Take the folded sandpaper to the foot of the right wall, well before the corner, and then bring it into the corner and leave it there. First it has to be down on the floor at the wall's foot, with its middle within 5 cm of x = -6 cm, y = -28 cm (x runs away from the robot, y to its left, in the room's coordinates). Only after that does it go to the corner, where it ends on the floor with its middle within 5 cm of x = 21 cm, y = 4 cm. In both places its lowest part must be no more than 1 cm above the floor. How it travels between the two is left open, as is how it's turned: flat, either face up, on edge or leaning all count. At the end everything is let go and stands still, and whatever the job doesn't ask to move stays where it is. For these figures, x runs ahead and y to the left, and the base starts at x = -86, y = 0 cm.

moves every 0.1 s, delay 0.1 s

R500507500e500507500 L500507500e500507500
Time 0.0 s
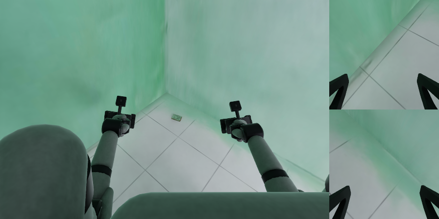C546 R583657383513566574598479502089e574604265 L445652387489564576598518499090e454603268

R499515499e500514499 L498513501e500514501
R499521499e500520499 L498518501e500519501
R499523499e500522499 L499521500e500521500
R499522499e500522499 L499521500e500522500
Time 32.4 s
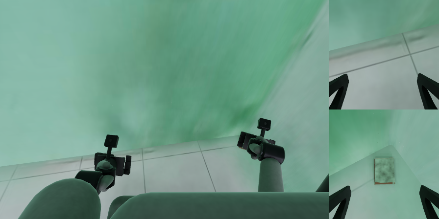C546 R600661357526570566593500463088e555611250 L451657333508574567599500489090e449604219

hold
hold
hold
hold
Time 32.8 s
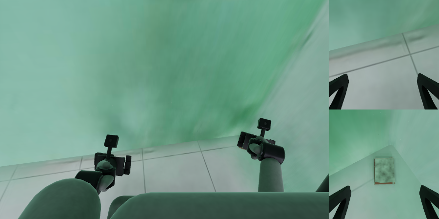C546 R600661357526570566593500463088e555611250 L451657333508574567599500489090e449604219

hold
hold
hold
hold
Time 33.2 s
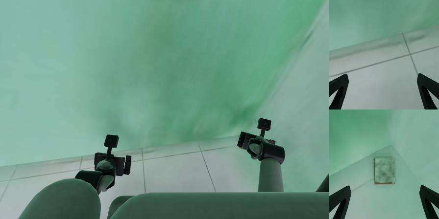C546 R600661357526570566593500463088e555611250 L451657333508574567599500489090e449604219

done
